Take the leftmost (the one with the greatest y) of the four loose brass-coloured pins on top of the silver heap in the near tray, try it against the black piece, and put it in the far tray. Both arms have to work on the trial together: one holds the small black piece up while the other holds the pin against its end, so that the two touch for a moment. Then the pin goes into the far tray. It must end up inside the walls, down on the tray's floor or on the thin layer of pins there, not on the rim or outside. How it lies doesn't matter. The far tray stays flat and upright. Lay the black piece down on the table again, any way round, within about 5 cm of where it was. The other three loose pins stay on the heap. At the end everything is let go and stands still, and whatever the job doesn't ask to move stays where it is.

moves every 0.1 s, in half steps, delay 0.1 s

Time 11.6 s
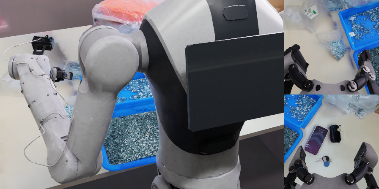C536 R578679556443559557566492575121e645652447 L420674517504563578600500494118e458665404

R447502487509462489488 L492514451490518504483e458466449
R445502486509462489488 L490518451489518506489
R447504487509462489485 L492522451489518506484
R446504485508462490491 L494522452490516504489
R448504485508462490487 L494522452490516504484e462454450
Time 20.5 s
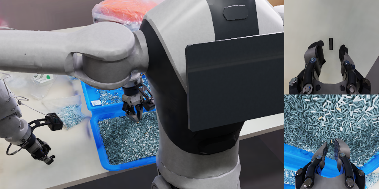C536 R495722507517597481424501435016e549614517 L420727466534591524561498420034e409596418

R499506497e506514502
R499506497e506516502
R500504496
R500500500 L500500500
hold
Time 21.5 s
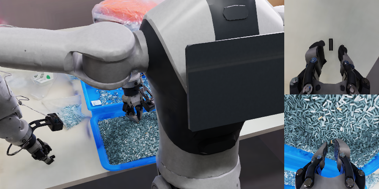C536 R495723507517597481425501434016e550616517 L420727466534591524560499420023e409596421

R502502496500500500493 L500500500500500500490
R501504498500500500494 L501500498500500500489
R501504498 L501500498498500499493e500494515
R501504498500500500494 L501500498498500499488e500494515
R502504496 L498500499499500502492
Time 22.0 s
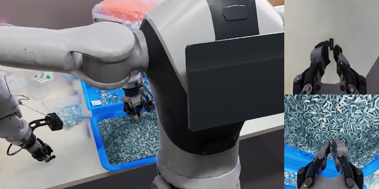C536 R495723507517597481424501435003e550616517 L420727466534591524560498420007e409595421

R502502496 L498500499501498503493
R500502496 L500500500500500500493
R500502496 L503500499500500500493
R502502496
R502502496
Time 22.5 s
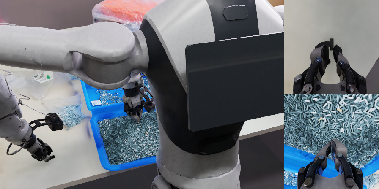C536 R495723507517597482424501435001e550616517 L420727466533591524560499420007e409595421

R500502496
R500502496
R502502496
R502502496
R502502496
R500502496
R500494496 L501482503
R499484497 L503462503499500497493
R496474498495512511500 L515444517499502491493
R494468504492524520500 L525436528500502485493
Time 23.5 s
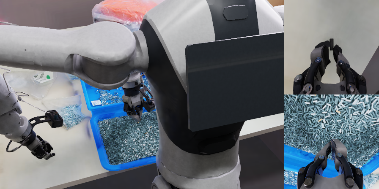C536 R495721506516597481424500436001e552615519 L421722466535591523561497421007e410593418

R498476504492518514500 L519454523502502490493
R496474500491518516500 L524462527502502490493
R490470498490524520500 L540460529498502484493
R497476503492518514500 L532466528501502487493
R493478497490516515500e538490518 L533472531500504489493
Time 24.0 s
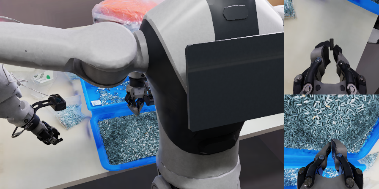C536 R493714507496596473414483452001e566614527 L429711472546586522559489420007e410589416

R488474497487524521500e550492520 L544470535498504484493
R497480507495518513500 L537476530499504487493e501498520
R494478504494518515500 L536482528498502488493
R485472500490522520500 L546480536497502486493
R493480501491518516500 L537484530500504489493
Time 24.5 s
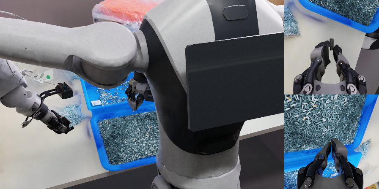C536 R489708508474591468411465472001e577614531 L440704481557579520556480419007e410588422

R490480498491518516500e534500507 L538488528500504489493
R484474498490522520500e541502506 L548486535498502484493
R491482505495516513500 L539488531498502488493
R488482502492518514500 L538494528498502488493
R481478499488524519500 L550492536498504484493e510504560
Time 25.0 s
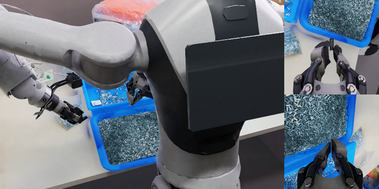C536 R485702509456584468414451489001e588617533 L450700489566573519552474419007e411588432

R489484500491518516500 L540494529498504488493e511500552
R486486497491516516500 L538498528497504490493
R477482497490522520500 L548496537497502486493
R484486498492518514500 L542496530498504488493
R487492495491514511500 L534500522498504488493
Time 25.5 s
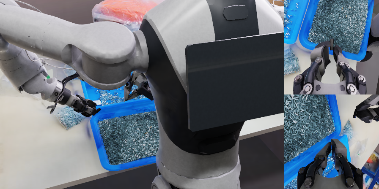C536 R481698510440574471421439506001e595622532 L460699497574565516547467418007e414589443

R483492495493514512500 L533502524498502488493
R487496495494514510500 L533502526499502491493e521506549
R488496493494512510500 L527502519499502493493e522500548
R493498495495508507500 L513504510
R496502494496506505500 L510504506499500497493
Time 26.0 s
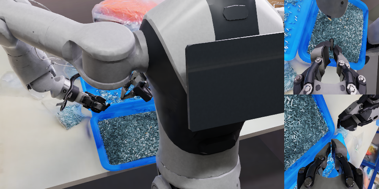C536 R477696509430567475429432518001e598627531 L467698502579559515543463418007e418591453

R493500495496506505500 L512504507500500496493
R494502493497506503500 L513502510e518502531
R495502496498504504500 L513502510500502496493e521498534
R496502494498504504500 L509504506
R497502497498504504500 L507504505
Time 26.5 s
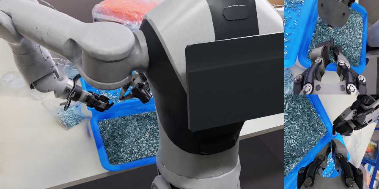C536 R476696509426563478433430523001e599630530 L470699505581557515542462418007e420592458

R496500494497504503500 L509502506499500497493
R497500497 L507502505e516500524
L506502502e515498521
hold
hold
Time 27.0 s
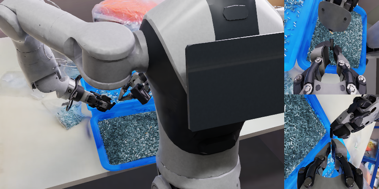C536 R475696508425562478434429525001e599631529 L472699505582556514541461418007e423592462

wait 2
R497502497
R495502496
R495502496
R496504498
R494504498
R494504498
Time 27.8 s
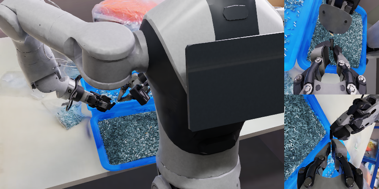C536 R474697508425562478434429526001e598631529 L472699505582556514541461418007e423592462

R496502498
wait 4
R498502499
hold
R498502499
hold
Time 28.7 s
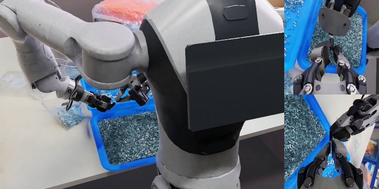C536 R473697507425562478434429526001e597632529 L472699505582556514541461418007e423592462

R499502497
hold
R499502497
R496502498
hold
hold
R500500500
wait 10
R509494510 L485500490
R519488523498502499500 L470500477
R524486547490516494500 L449506462500498511493
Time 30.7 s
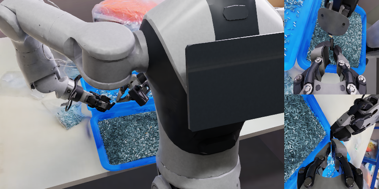C536 R474697508425562478434429526001e598632529 L471699504582555514541461417007e422592461

R523484561483526489500 L436508455501496520493
R514486545490518492500 L457504467501498513493e494472483
R509490547490520494500 L457504467499498513493e495476485
R510494556482526491500 L446508457499500519493
R508496549488520493500 L456508465500498515493
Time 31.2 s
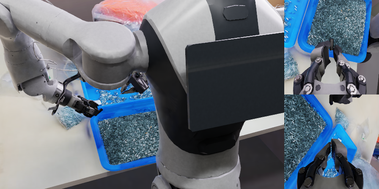C536 R478694519426565482435439546001e602630529 L459700496575564516546467418007e419587455

R506500550489520491500 L458506466501498513493
R505504556481526488500 L446510457501498518493
R503502546488518493500e498512495 L456510465499496513493
R502506544488518493500e493516495 L460510466499496513493
R501512552481526488500 L447514459501498518493
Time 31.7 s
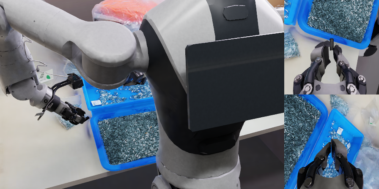C536 R479695531429569486441451564001e602631529 L449702488566573518551474418007e417582448

R499506545489520491500 L458510466501498513493e487492462
R498510542488518493500 L458512466499498513493e488496461
R499518551480524490500 L449516460501498518493
R500514543489520491500 L459514468501498513493
R498518538489520491500 L462516467499496513493
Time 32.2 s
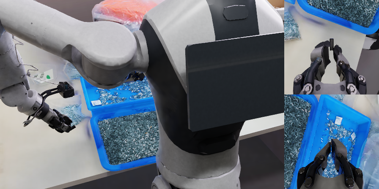C536 R479699542433573490451467581001e597633528 L438705479556581520555482418007e415580440

R497528544480524490500 L449524460501496518493
R499522539486518492500 L461520463499498513493
R499526534489520491500 L464526466499498513493
R496538535481524488500 L452536463501498518493
R499530530486518492500e470518488 L463530463497498512493e491514475
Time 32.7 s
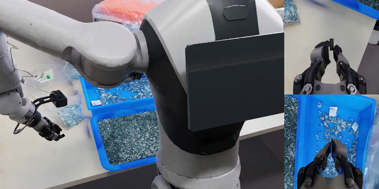C536 R478705551437577491465482592001e591634528 L428710473545586523558491419007e413581436

R500534526488520493500e471520486 L472538469497496512493e490522477
R497542523482524491500 L470548477502496516493
R499536519487518490500 L476542475499498513493
R498532514491512494500 L485532483498500506493
R501534509491510494500 L490528492
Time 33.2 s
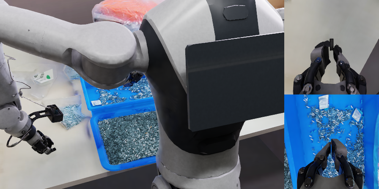C536 R478714557442581492480495598001e582638525 L421720467535590524560498420007e412586432

R501534507491510494500 L493526491498500504493
R501526507494508498500 L495522491
R502516505496504498500 L495516491
R503514503 L494510493
R499512502 L496508494
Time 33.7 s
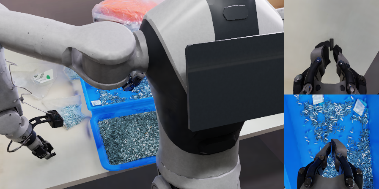C536 R478721559443582491485501599001e577639522 L421724467534591524560498420007e411590434

R502514501 L495508496
R502514501 L495508496
R504514502 L495508496
R502512501 L495506496e497506492
R504510502 L495506496e497506490
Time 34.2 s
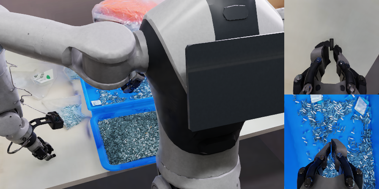C536 R478724559443582491485501599001e574640521 L421726467534591524560498420007e411591434

R502506501 L496504494
L497502492
L496502494
L496502494
L498502495
L498502495
hold
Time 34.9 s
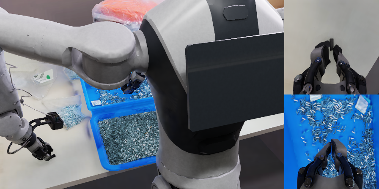C536 R478725559443582491485501599001e574640521 L420726466534591524560498420007e411592433

hold
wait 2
R500500500500502500515 L500500500500500500514
R500498500500502500515 L500500500500500500511
R500498500500500500521 L500500500500500500521
R501498503500500500512 L500498500500500500513
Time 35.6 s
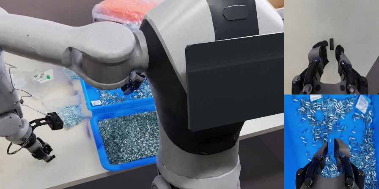C536 R478725559444582491486501599016e574640521 L420726466534591524560498420019e411591433

R499494502500500500507 L500494500500500500508
R497488501 L500490500
R501460503 L500462500
R505434504 L500434500
R506418507501500503507 L496420505502498501507
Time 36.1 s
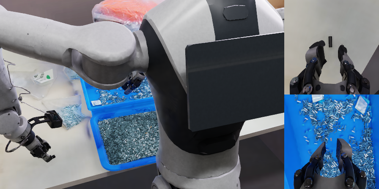C536 R479720558444583490486502599025e577639522 L420722465534591523560497420029e411587431

R509418506501500503507 L492420503502500501507e512434464
R517422507502500501507 L487422499502500501508e518436473
R519422506 L486422498504500500505
R511452505 L492452499
R503480503 L496482500
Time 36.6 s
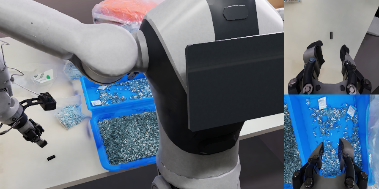C536 R482702559444582491486501599034e587634527 L418703464534591524560498420039e415572425

hold
hold
hold
hold
hold
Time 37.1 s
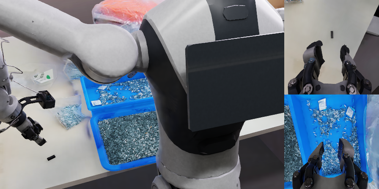C536 R482701559444582491486501599034e588634528 L418702464534591524560499420039e415571425

hold
hold
hold
hold
hold
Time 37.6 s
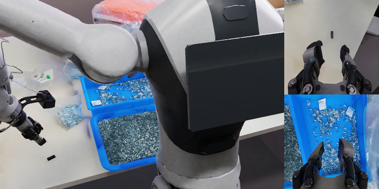C536 R482701559444582491486501599034e588634528 L418702464534591524560499420039e415571425

hold
hold
hold
hold
hold
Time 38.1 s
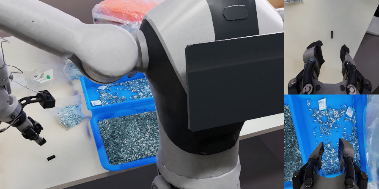C536 R482701559444582491486501599034e588634528 L418702464534591524560499420039e415571425

done
